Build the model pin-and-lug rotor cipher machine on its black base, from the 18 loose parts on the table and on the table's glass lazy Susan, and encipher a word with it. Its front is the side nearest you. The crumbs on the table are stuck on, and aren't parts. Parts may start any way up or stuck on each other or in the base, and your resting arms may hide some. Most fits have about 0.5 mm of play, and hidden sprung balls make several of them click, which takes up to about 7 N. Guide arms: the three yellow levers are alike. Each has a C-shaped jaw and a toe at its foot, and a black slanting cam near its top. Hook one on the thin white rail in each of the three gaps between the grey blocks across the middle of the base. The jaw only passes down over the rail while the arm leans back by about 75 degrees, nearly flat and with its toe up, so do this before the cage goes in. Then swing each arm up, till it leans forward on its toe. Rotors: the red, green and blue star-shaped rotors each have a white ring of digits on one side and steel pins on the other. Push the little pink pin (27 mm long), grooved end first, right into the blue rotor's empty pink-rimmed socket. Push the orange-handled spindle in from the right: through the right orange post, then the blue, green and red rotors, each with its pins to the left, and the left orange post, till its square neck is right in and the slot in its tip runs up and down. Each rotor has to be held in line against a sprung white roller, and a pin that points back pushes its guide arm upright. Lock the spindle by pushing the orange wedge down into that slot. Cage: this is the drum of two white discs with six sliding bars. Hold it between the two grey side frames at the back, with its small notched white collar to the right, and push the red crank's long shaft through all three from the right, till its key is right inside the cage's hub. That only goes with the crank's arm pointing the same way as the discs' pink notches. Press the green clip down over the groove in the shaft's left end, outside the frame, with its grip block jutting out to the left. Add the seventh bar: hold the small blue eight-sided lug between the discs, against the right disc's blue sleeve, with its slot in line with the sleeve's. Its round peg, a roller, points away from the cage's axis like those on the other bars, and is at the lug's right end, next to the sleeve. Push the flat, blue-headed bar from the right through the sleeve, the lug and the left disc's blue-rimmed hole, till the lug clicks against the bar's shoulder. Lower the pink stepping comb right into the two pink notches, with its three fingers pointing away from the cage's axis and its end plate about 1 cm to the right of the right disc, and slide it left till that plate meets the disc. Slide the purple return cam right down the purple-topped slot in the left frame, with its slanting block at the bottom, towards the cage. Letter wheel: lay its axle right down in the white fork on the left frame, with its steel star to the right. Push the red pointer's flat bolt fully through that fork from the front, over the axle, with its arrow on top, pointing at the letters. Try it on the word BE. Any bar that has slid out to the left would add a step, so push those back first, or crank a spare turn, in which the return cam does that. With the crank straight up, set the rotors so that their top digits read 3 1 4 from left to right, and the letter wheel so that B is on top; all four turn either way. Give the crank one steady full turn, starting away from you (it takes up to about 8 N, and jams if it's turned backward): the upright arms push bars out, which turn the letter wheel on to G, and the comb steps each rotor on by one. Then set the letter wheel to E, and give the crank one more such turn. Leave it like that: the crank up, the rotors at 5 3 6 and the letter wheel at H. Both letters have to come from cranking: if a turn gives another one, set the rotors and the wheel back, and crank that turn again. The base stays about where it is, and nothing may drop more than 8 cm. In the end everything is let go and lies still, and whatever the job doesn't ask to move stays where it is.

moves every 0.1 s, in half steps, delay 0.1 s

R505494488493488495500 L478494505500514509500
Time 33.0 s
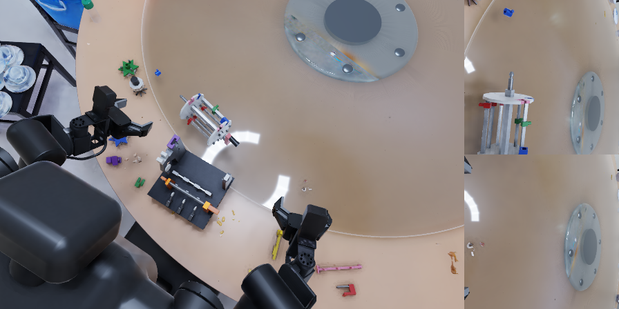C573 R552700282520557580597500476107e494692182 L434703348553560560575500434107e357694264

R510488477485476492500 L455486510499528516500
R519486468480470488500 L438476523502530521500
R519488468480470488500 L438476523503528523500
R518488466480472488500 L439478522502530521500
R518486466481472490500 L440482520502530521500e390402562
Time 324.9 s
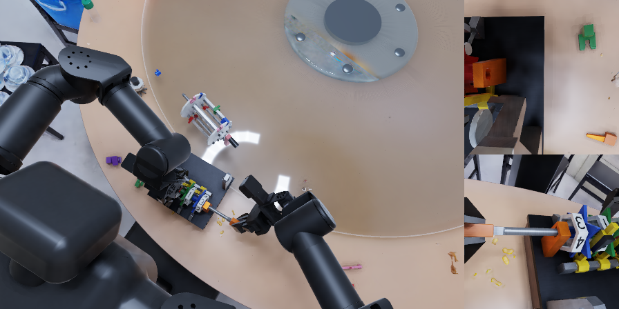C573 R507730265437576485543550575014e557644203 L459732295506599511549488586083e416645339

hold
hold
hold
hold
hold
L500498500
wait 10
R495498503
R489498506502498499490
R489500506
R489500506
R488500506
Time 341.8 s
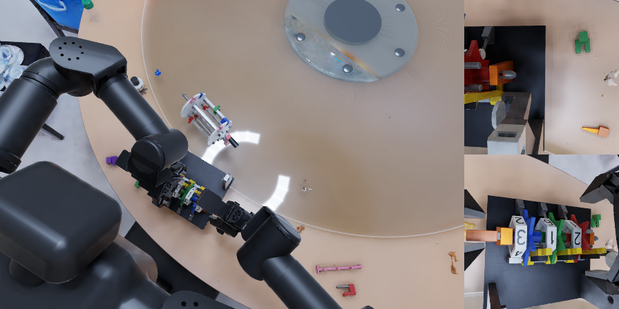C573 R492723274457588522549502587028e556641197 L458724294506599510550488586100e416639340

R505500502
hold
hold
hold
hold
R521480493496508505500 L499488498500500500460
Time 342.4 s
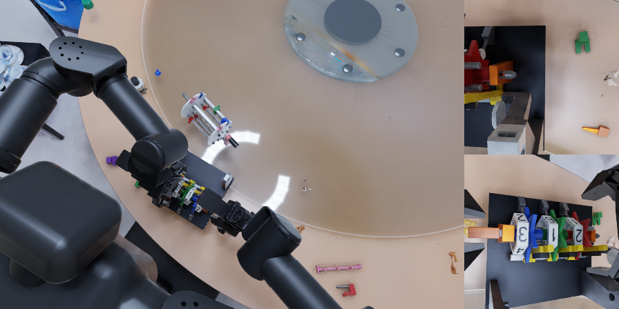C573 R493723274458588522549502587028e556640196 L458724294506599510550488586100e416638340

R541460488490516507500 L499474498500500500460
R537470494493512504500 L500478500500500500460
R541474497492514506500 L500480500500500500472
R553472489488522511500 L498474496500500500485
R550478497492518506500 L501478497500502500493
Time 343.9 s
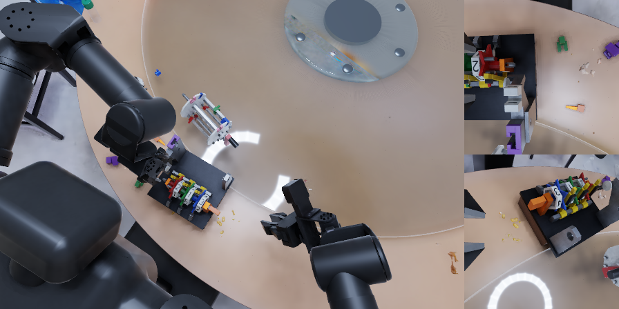C573 R532704266448583519578537550028e552624181 L453696302504600508554491584045e407620344

R564482494489520510500 L478496566496504502500e442520514
R563482492488520508500 L472508564494504501500e436504511
R558484495488520508500 L472518559
R554486495489520510500 L474530559498504501500
R550488497489518510500 L473540552497506504500e441512504
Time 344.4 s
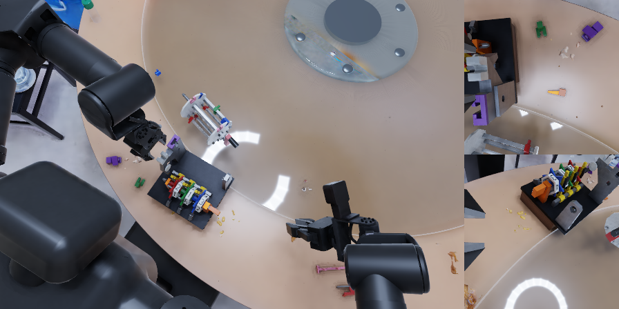C573 R547700264445581520582548531028e552624182 L447699319504600505557494582045e393622347

R531492500494512505500 L481524528e462496501
R525494501494512505500 L481530524
R532494497491516509500 L481544537498502501500
R539494498489518510500 L472556542496504505500
R524496499494510505500 L476536524e483472498
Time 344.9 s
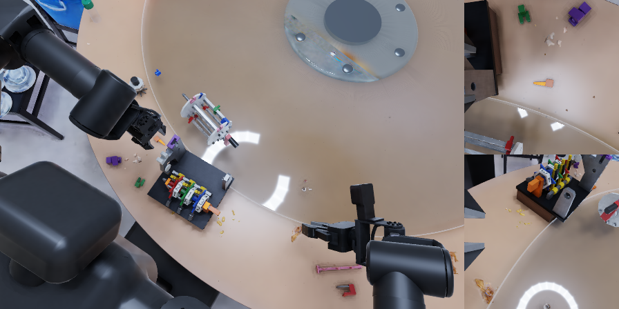C573 R557698262443579522582555515028e554626186 L443710329503600502560497580045e383622347

R517500502494510505500 L480538522e492474497
R521502501490516507500 L484550535501502502500
R526504502489518510500 L476566537
R514502502495510507500 L481542519497500504500
L482544514496502505500
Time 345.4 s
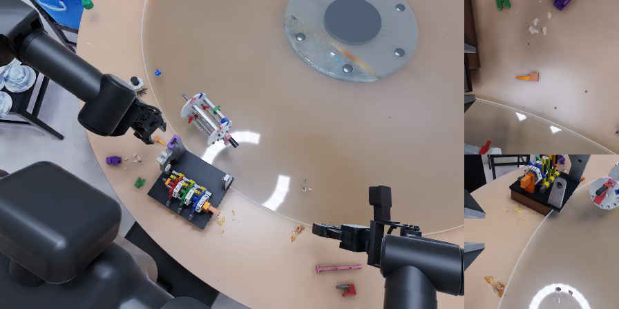C573 R562699262441577523580560503028e555628189 L440721335502600502562497578045e380622347

L488558520
L482566521
L485546510497500504500
L490538507
L495538507
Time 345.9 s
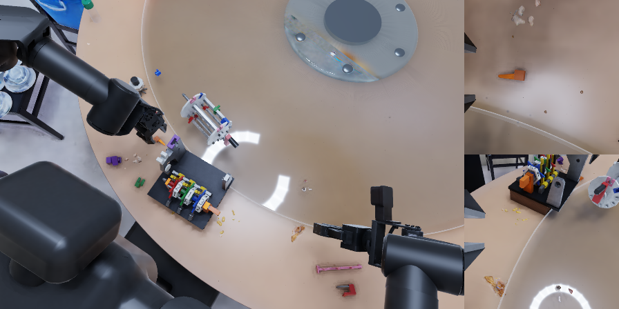C573 R562698262441577523580560503028e555628189 L438732340501600501563499578045e380625347

L491536505499502503500
L493530504
L495524503
L495520503
L496516502
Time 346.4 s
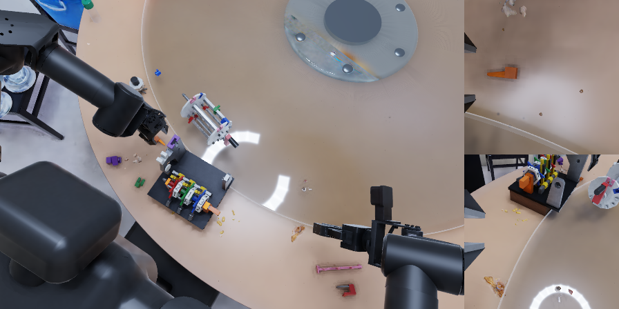C573 R562698262441577523580560503028e555628189 L438739341500600501563499577045e382629347

L496514500
L496514502
L496514502
L496514502
L497510499
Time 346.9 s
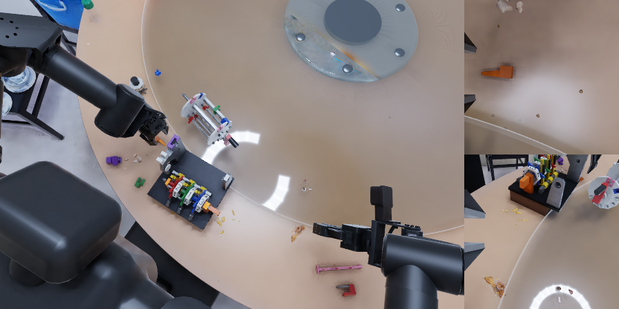C573 R562698262441577523580561503028e555628189 L437741341500600501563500577045e382630347

L497504499
hold
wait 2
L497522499500500500490
L497540499500500500490
L494544497498500501493
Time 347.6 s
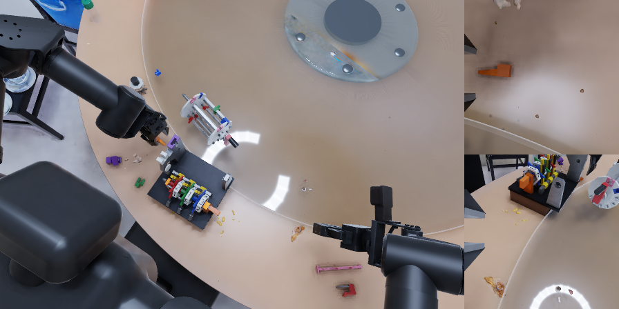C573 R562698262441577523580561503028e555628189 L437745341500600501563499577037e383632347

L496534497
L497526499
L499522498
L500518500
L500516500
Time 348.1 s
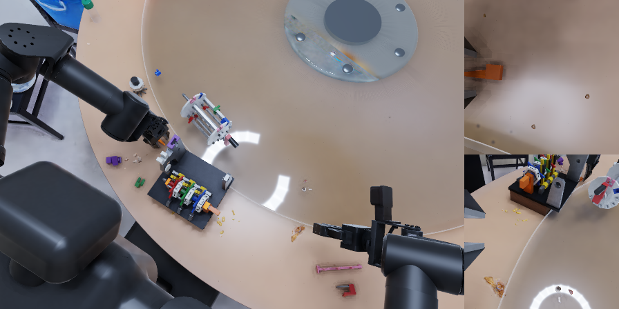C573 R562698262441577523580561503028e555628189 L437752341500600500563500577036e385637346

L498512501
L497512499
L500514500
L499514498
L499508498500500500465
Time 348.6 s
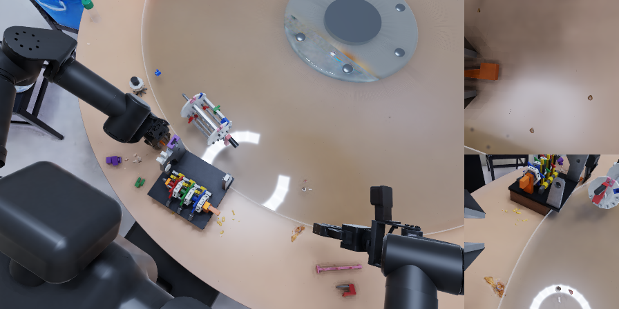C573 R562698262441577523580561503028e555628189 L437755341500600500563500577030e385638346

L500504500500500500465
L500502500500500500477
L500500500500500500492
L500500500500500500492
L500500500500500500492
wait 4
L500492500
L500484500
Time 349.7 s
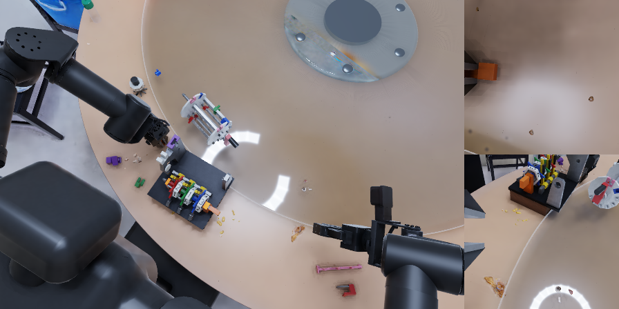C573 R562698262441577523580561503028e555628189 L437755341500600500563500577009e385638346

L500460500
L500440500
L504456503
L504484503
hold
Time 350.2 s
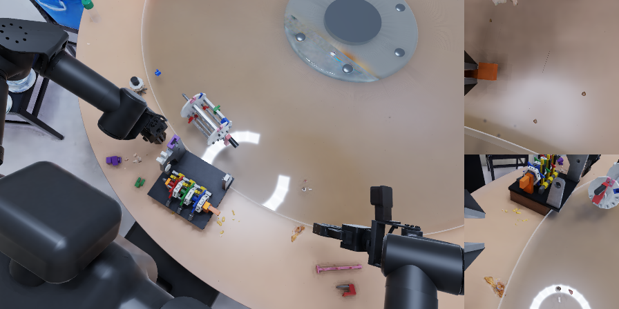C573 R562698262441577523580561503028e555627188 L437747341500600501563499577009e382633347

hold
R489502501514492497472 L501488497489488497492
R478504500528484497472 L502478495479478490492
R465514493529482496482 L506476503477472487492
R454524494530480498500 L505480502477472487492
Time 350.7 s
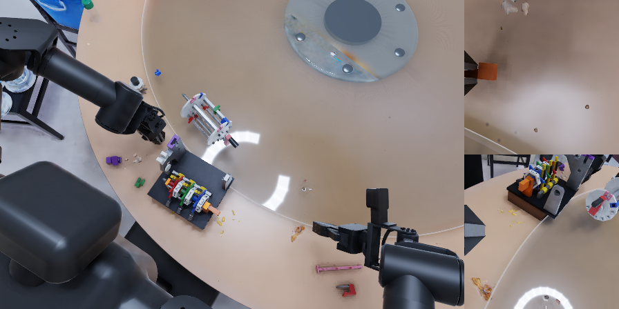C573 R558699264440574530580557520000e553625184 L437743340506599489553506584009e377633346

R444532495530480498500 L507482501477472487492
R439538496529482499500 L504482500476472488492
R459526494515488499500 L504488503486484491492
R457526495515490499500 L504490503487486493492
R448530504523488497500 L504488495482482491492
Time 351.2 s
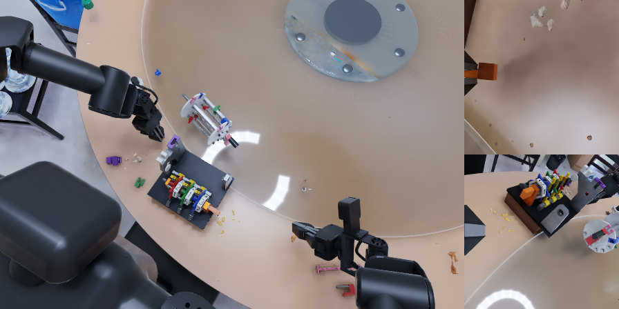C573 R546706265436567538576548544000e551623178 L438740339518595474538517591009e368634344

R447534498518488500500 L503488501485482492492
R448532500518488500500 L503488501485482492492
R441534504521486498500 L505486497484480490492
R439536500518486500500 L503488501485480492492
R440536502518488500500 L504488498485482492492
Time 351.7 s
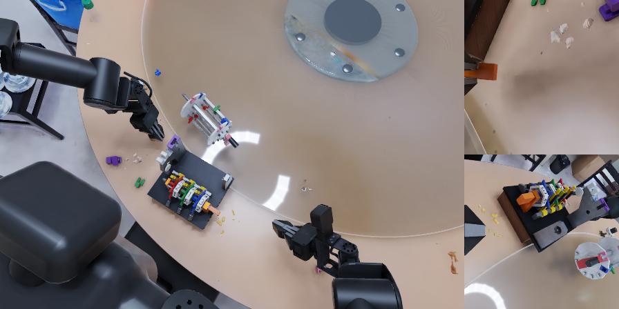C573 R532714265432561542571537560000e551626179 L439737339531588465524529593009e362635342

R438536507522486500500 L504486500482480491492
R439534504521486501500 L504486498485482492492
R442536505520488499500 L503486501485482492492
R440538506521486498500 L505484497482480491492
R444532504520488499500 L503488501485482492492
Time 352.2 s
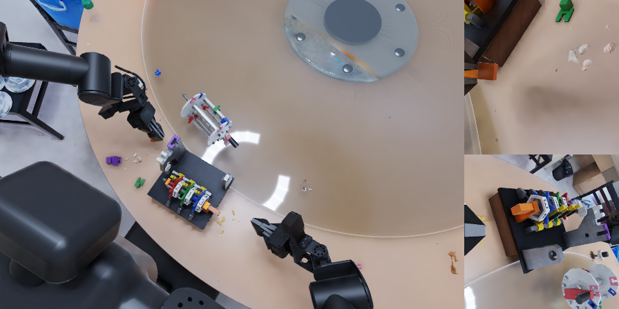C573 R517723268428553545563522575000e552633183 L440733338543580458511542590009e357636340

R445530506522488500500 L504486498484480490492
R439532509527484500500 L505482497479476490492
R452526507518488500500 L502488499485482492492
R453524509515490499500 L504486500485484492492
R445524515521486498500 L505482497479478490492
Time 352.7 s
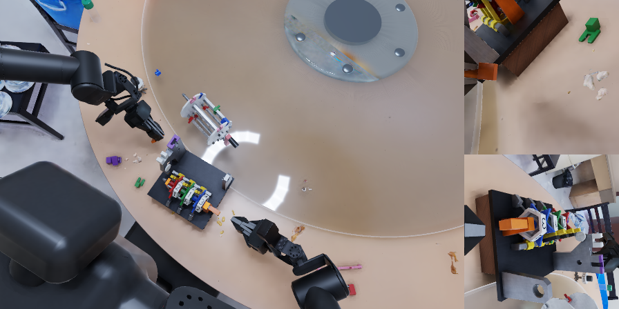C573 R504729270424546546554506584000e553643189 L442729337557569455500554584009e352638337

R452516511516490501500 L503488501486484491492
R485506506507498501500e493520499 L502488499485482492492
R500502500e495508491 L507480496478476489492
L504480498476472488492
L503480496476472488492
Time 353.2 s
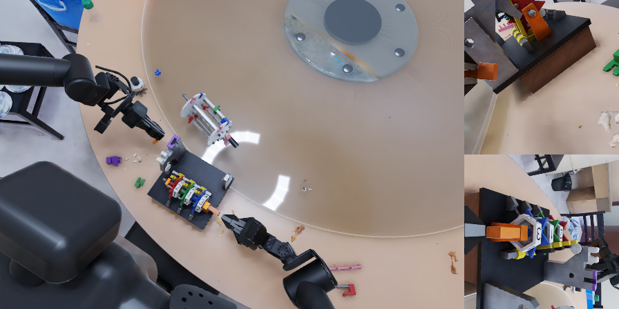C573 R498731271421542545550500587000e552648191 L443724336572555457490569572009e347639334

L505478497476472488492
L506478495476472488492
L506480495476474488492
L504482495476474488492
L504480495476474488492
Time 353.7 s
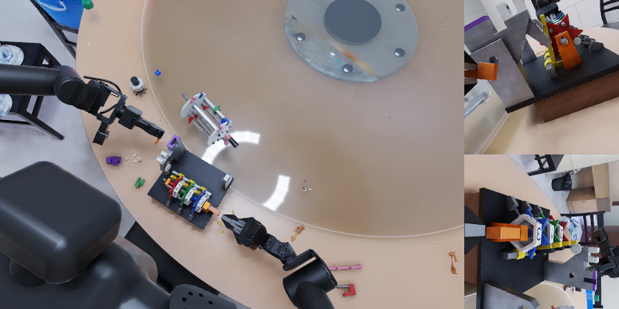C573 R498731271422542546550499587000e552648191 L445718336587537467483584551009e342640330

L505480493474472489492
L505480493473472487492
L504482491474474489492
L504482491476474488492
L505480493476474488492
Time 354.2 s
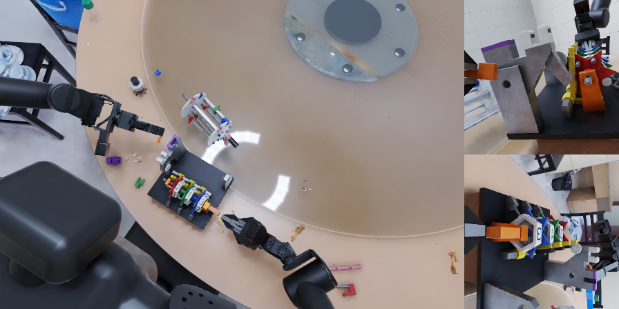C573 R498731271422542546550499587000e552648191 L447712335597520485484596524009e337641326

L503482492474474489492
L505480493474474489492
L505482493475474486492
L505482493475472486492
L504484491474472489492
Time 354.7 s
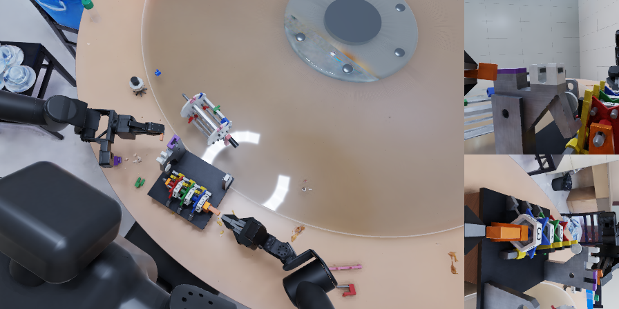C573 R498731271422542546550499587000e552648191 L449707336600508505492600501009e335642323

L506482490474474489492
L505482493475474486492
L506482495475474486492
L507484492474474489492
L507482492476474488492
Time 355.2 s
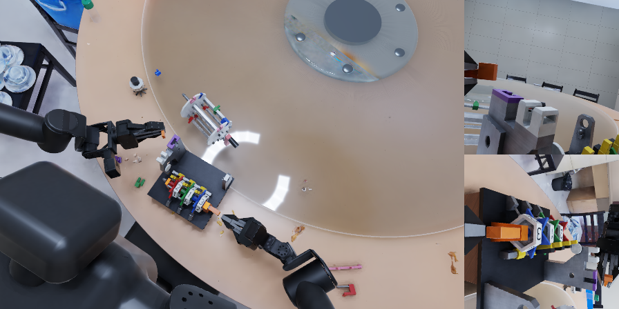C573 R498731271422542546550499587000e552648191 L450703335596501529505597478009e334645322

L509482491475476486492
L510484493473476487492e504524495
L509482495475474486492e507526496
L507482496475472486492
L509484495475474486492
